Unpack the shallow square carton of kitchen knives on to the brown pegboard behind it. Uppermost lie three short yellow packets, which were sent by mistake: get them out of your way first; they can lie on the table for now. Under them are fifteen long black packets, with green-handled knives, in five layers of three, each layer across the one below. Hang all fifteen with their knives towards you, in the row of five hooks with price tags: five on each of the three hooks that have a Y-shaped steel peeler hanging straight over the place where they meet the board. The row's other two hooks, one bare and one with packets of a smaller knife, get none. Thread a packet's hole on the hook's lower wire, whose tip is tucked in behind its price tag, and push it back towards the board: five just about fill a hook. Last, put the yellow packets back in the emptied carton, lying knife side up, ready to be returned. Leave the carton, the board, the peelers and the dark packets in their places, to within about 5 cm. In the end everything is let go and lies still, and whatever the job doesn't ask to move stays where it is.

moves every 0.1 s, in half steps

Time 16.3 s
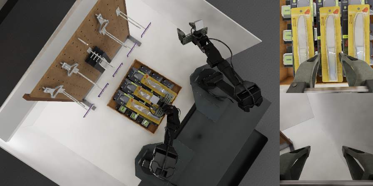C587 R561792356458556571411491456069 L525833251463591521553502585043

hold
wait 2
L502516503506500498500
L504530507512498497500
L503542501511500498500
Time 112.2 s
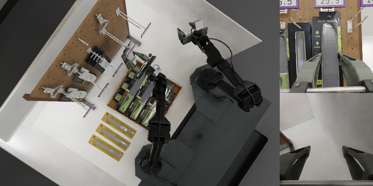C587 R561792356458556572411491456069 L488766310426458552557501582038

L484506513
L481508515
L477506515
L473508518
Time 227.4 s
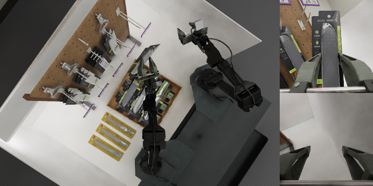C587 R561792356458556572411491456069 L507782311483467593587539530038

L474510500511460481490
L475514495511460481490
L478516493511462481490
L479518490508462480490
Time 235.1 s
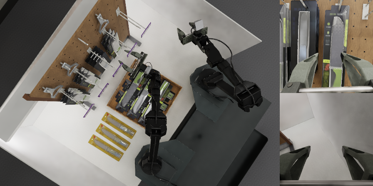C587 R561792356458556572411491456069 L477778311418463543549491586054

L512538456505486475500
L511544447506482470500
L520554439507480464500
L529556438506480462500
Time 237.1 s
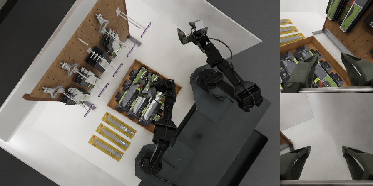C587 R561792356458556572411491456069 L494814269410543489472465589054

L541558439502476463500
L542556441502476463500
L541556442500476464500
L541556442500474464500
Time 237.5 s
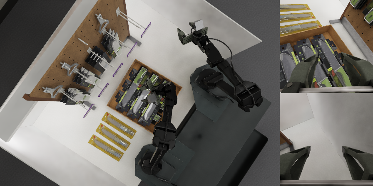C587 R561792356458556572411491456069 L502823260425562478452472583054

L538556441500472464500
L538554441501470466500
L541552442500468467500
L545552444500468467500
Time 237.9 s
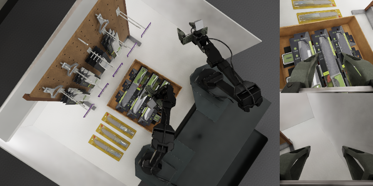C587 R561792356458556572411491456069 L509831251445577467433483572054

L542550448499470469500
L538544456498472475500
L531538460496476479500
L522534468496482483500
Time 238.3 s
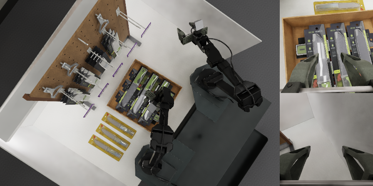C587 R561792356458556572411491456069 L515837245462584461422493562054

L517532475497486488500
L513530477497488492500
L510526479497490495500
L508526480495492496500
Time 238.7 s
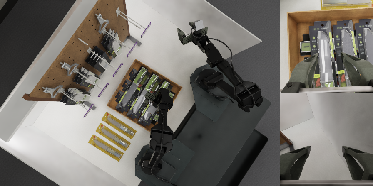C587 R561792356458556572411491456069 L518840244469586461418497557054

L508526480495492496500
L507528478494490494500
L506530477492490496500
L503526479493494497500
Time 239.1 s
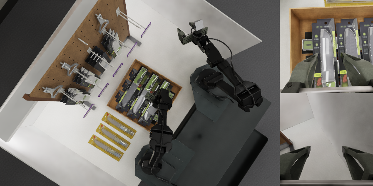C587 R561792356458556572411491456069 L519842243473588460416499554054

L501522480493496500500
L500520481493498500500
L501518483491498501500
L501518483491498501500
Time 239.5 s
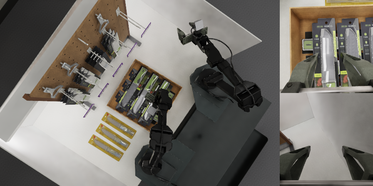C587 R561792356458556572411491456069 L519843242473588460416499554054

L500518481491498501500
L500512486496498501500
L501508490
L501504497
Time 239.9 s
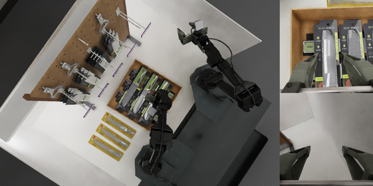C587 R561792356458556572411491456069 L519844241473587458415500553054

hold
hold
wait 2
L502516503
L504532507500498500500
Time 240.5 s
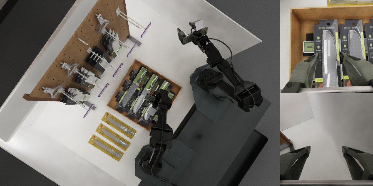C587 R561792356458556572411491456069 L519846240473586457415500553054

L506540508
L508538512501498502500
L507530514
L504524514
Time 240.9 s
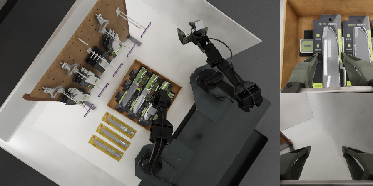C587 R561792356458556572411491456069 L520852240474585455414500551054

L505512511
L505510511
L505510511
L505512511
L505512511
L505510511
L505510511
L505510511
L505510511504500499460
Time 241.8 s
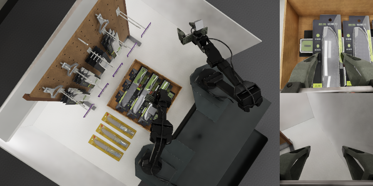C587 R561792356458556572411491456069 L520853240473585455414500551048

L505510511504500499460
L503510512506500498460
L505510511506500498462
L505510511506500498462
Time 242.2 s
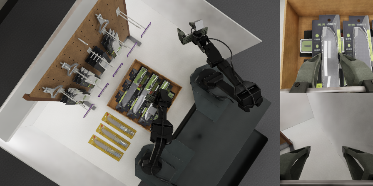C587 R561792356458556572411491456069 L520852240473585455414500552038

L505510511506500498462
L503492512
L503474512
L505448511
L503422512
L502404511
L501394509
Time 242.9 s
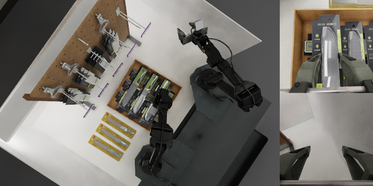C587 R561792356458556572411491456069 L520842240473585455414500551038

L504422509
L503454512
L503478515
L504482514
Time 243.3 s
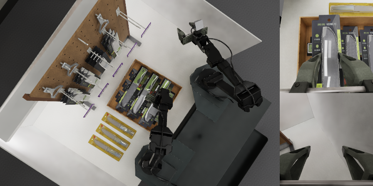C587 R561792356458556572411491456069 L520836240473585455414500551038

L503484515506502498490
L502488511
L503492508
L502496503
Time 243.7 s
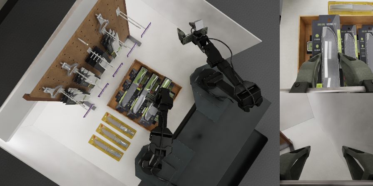C587 R561792356458556572411491456069 L520834242474586456414499551038

hold
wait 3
L483484497497506507490
L467468490496514512490
L447458485494520523490
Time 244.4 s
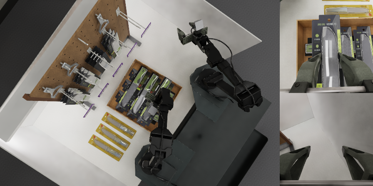C587 R561792356458556572411491456069 L517830242467585458417496556038

L432456480493526529490
L424456479492528534490
L423454481493530536490
L424454483493530536490
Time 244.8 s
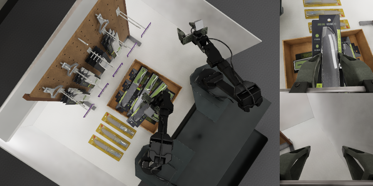C587 R561792356458556572411491456069 L504822240445575463430483569038

L426454486493530536490
L428452490494530538490
L430450491494530538490
L431450493495530537490
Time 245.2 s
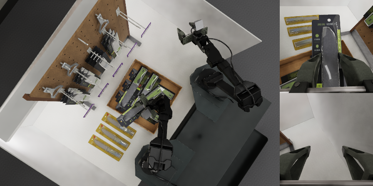C587 R561792356458556572411491456069 L492813239425561474449471581038

L431450493495530537490
L432452495495530537490
L430452496495530537490
L427454495494530538490
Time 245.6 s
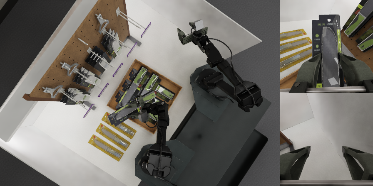C587 R561792356458556572411491456069 L481803239410543490472463588038

L429454494494528538490
L431456493494528538490
L431458490492526539490
L431460490490526540490
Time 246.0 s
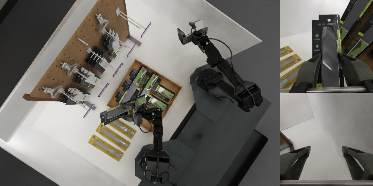C587 R561792356458556572411491456069 L470794239403522506497461592038

L433462489490526540490
L440464489488524539490
L443466490485524539490
L450470490484524537490
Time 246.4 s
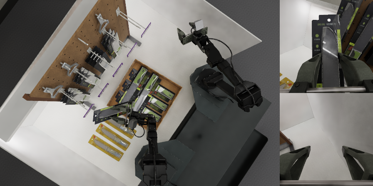C587 R561792356458556572411491456069 L460787238402500520519468593038

L453474488484524537490
L463476491483526535490
L467482493480526535490
L475486495479528533490
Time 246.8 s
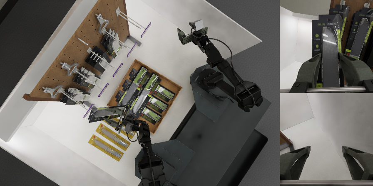C587 R561792356458556572411491456069 L454781237409482536540482590038

L481488496480528532490
L486488497481528529490
L489490502482526524490
L484478508489518519490
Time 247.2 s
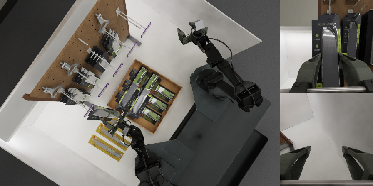C587 R561792356458556572411491456069 L451776237420470552555498583038

L477468513497510517490
L473460518504504517490
L470456520508500516490
L474460515506500513490
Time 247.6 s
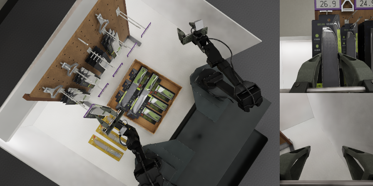C587 R561792356458556572411491456069 L448767240426460554558501581038

L478466510503498508490
L480480506
L484492505
L483502507
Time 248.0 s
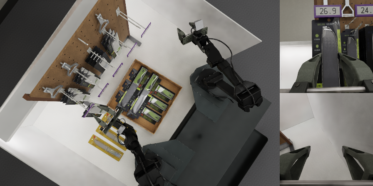C587 R561792356458556572411491456069 L446762242427457553558501581038

L482506505
L483510504
L487512502
L489514502
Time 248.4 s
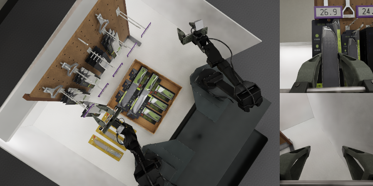C587 R561792356458556572411491456069 L445761242427457553558501581038

L489514502
L489516502
L489516502
L491514501
L496508501
L498506501
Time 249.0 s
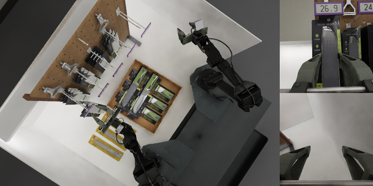C587 R561792356458556572411491456069 L444763242426458553558502582038

hold
hold
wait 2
L497502502
L495502503
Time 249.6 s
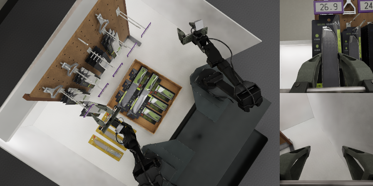C587 R561792356458556572411491456069 L443763243426458553558502582038

L493500504
L489500505
L488502508
L487506509
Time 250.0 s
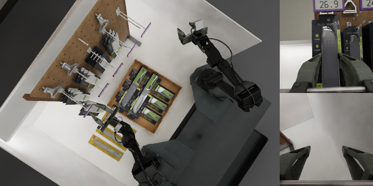C587 R561792356458556572411491456069 L442764244426458553557502582038

L483506511
L482508512
L477508515502502503490
L475508517
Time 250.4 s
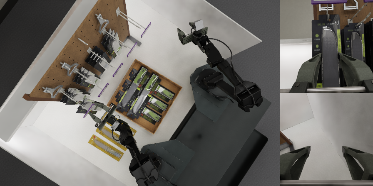C587 R561792356458556572411491456069 L438766246427457553558503582038

L468504521505500504490
L468500524506500506490
L477498515503500505490
L480496513
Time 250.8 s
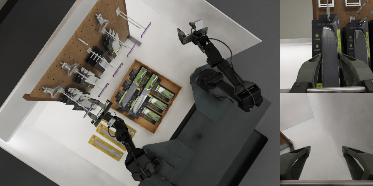C587 R561792356458556572411491456069 L433766250428455552557502582038

L482496512502500503490
L483498511
L485496510
L486496507504500502490
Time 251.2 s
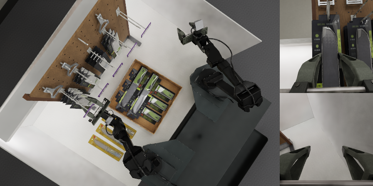C587 R561792356458556572411491456069 L430766252428453552557503582038

L487496509
L488498508
L491496504
L495498503503502501490
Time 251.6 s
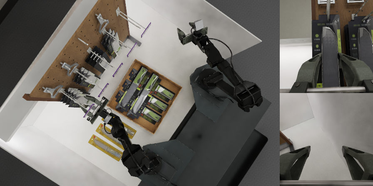C587 R561792356458556572411491456069 L428766253429452551557502582038

L497496502
L497496499
hold
hold
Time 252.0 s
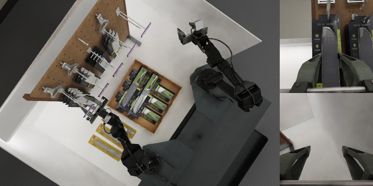C587 R561792356458556572411491456069 L428766254429452551558502582038

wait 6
L503496501
hold
hold
L503498501500500500517
L502498499500500500517
